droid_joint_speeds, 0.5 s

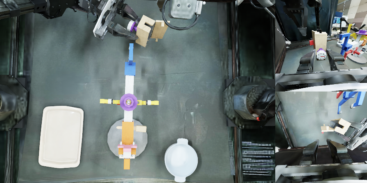R joints -40 21 -29 9 104 -125, 256 -111 232, -19 1 -98, 4 100 0, 27. L joints 47 31 8 -102 77 129, 218 -31 175, -46 -89 1, -89 46 4, 37. Camera -3 -2 699, 7 -5 -100, 0 -100 5

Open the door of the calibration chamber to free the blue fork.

[0.05, -0.07, 0.28, 0.02, -0.20, 0.01, 0.60, 0.00, 0.01, 0.00, 0.00, 0.00, 0.00, 1.00]
